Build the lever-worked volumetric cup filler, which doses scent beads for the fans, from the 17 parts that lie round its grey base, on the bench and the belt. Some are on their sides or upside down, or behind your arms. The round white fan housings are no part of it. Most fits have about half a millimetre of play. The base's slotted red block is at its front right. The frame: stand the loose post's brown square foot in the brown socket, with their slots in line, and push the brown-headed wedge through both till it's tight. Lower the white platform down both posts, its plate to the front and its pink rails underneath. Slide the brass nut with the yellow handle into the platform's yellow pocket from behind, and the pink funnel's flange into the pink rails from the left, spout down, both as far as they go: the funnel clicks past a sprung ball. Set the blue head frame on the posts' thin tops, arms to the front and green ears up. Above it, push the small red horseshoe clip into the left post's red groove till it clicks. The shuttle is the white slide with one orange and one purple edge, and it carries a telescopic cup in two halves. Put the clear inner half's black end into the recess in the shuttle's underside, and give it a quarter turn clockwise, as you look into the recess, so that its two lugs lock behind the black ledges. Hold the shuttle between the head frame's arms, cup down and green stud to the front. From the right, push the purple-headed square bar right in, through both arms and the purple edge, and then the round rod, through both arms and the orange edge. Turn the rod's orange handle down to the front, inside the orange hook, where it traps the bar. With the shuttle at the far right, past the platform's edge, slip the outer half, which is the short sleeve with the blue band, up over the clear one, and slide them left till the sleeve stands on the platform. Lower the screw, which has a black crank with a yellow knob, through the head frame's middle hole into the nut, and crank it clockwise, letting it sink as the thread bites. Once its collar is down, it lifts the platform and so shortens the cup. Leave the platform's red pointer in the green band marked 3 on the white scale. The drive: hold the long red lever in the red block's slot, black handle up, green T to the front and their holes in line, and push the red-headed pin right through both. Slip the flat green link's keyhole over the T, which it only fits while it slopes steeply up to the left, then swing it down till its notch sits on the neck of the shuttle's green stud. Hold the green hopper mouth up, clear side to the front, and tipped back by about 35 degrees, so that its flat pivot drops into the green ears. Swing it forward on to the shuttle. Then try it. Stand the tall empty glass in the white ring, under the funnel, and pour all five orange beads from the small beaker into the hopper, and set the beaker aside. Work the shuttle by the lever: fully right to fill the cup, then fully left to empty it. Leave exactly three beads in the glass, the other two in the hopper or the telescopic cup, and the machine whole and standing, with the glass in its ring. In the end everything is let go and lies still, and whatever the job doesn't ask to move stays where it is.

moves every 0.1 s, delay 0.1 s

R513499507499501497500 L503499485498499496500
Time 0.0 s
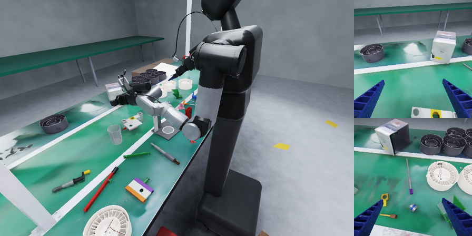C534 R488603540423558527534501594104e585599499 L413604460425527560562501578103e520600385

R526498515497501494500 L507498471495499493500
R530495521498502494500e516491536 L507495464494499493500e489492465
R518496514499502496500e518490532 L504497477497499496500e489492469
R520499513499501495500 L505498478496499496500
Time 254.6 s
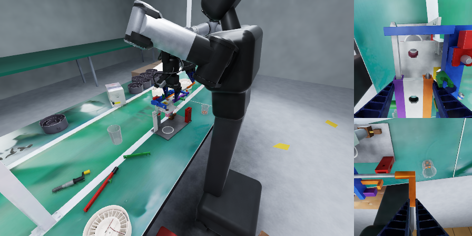C534 R527598502523596481562501578012e562522550 L491608458495600493422500562064e469509407

R496500495
R498500497
R498500497
R497500495
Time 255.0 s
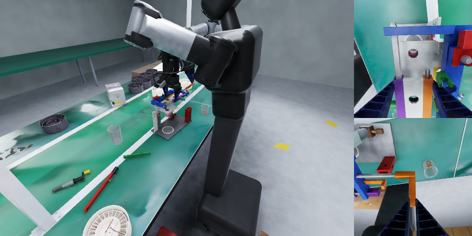C534 R526598501523595481561500579012e560522549 L491608458495600493422500562064e469509407

R496500495
R498500497
R498500497
R497500495
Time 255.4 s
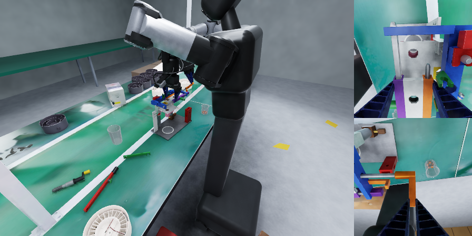C534 R525598499523595482561500579012e558522548 L491608458495600493422500562064e469509407

R496500494
R497500497500501500490
R497500497
R497500496
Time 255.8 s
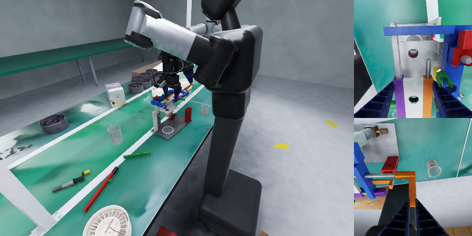C534 R524598498523595481562500579012e556522547 L491608458495600493422500562064e469509407

R497500496
R497500496
R497500496
R498500498
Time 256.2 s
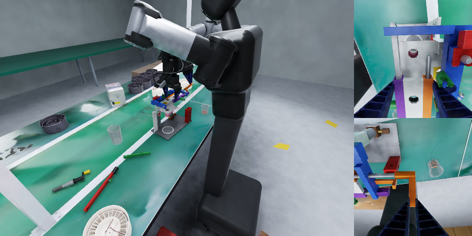C534 R523598496523595481562500578012e555522547 L491608458495600493422500562064e469509407

hold
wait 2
R498500498
R496500496
R496500495
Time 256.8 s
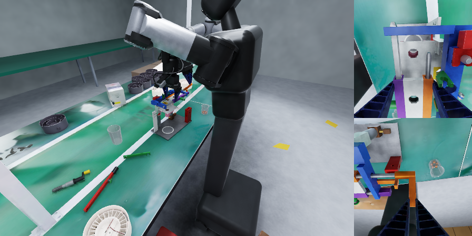C534 R522598496523595481562500578012e554522546 L491608458495600493422500562064e469509407

R496500495
R496500495
R496500495
R496500495
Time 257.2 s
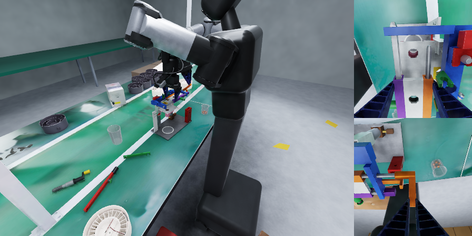C534 R520598494523595481562500578012e552523545 L491608458495600493422500562064e469509407

R496500495
R497500495
R497500495
R496500495
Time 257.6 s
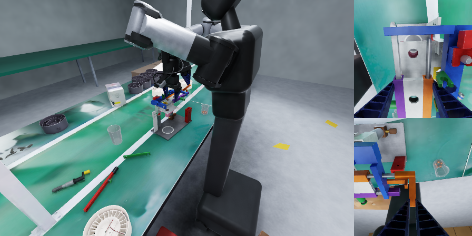C534 R519598492523595481562500578012e550523544 L491608458495600493422500562064e469509407

R497500497
R498500498
R498500497
R497500496
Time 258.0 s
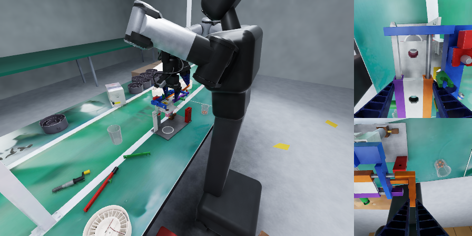C534 R518598490523595481562500578012e549523543 L491608458495600493422500562064e469509407

R497500496
R497500496
R497500496501501500490
R497500496
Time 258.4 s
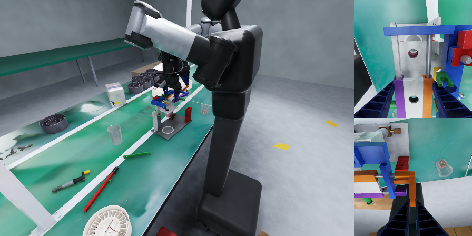C534 R517598489523596482562500578012e547523542 L491608458495600493422500562064e469509407

R496501496500500501490
R496501495
R496500496
R498500497
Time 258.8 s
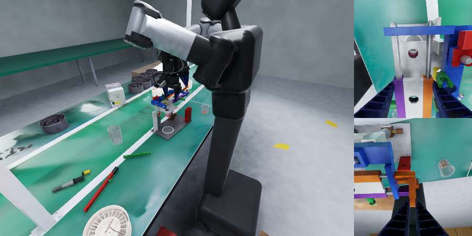C534 R516598487523596482563500578012e546523541 L491608458495600493422500562064e469509407

R498500498
R498500498
R498500498
R498500498
R498500498
R498500498
R498500498
R499502497503500506506
R500503496507500511500
R501504495508500513500
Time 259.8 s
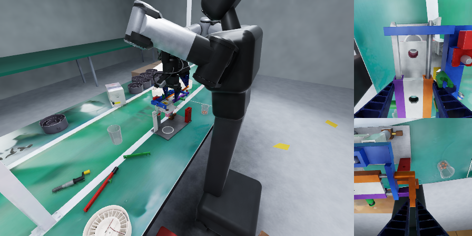C534 R516599487519597486563499578012e547522541 L491608458495600493422500562064e469509407

R501504495508499513500
R499502496504499508500
R499502496504499507500
R499503497507500510500
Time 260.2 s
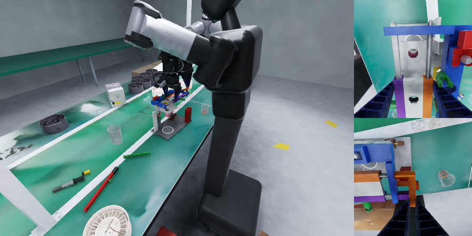C534 R517600486505600496563500578012e548518542 L491608458495600493422500562064e469509407

R499502497505499508500
R499502496504499508500
R499504496507499511500
R499502496505498508500
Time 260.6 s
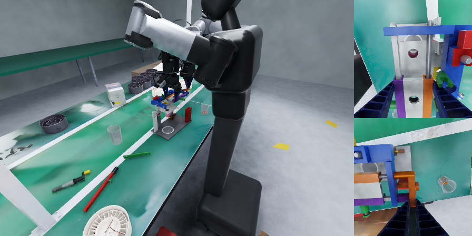C534 R518602486493600506564500577012e547516541 L491608458495600493422500562064e469509407

R498500497501498503500e497504499
R497499498e499505501
R497499498
R497499498
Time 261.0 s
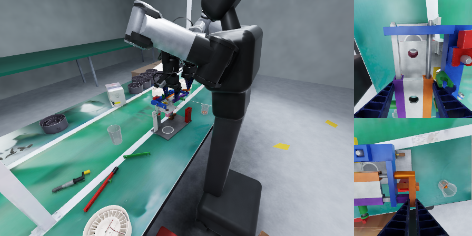C534 R518602486489599509563500578012e546517540 L491608458495600493422500562064e469509407

R497499498
R497499498
R497499498
R497499498
R497499498499500501514
R497499498499500501507
hold
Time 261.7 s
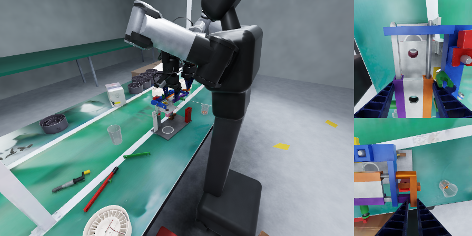C534 R517602485488599508563501578019e546517540 L491608458495600493422500562064e469509407

hold
hold
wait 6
R501494500500498500500
R502488500500496500500
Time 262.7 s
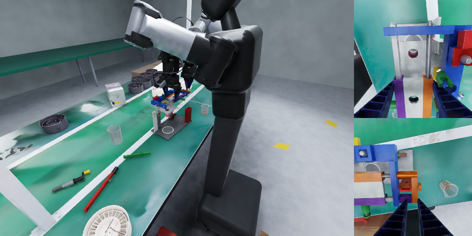C534 R517601485488599508562501578019e546516540 L491608458495600493422500562064e469509407

R502490501499495500500
R503495501499495500500
R503501501499496500495
R502504500499496500495
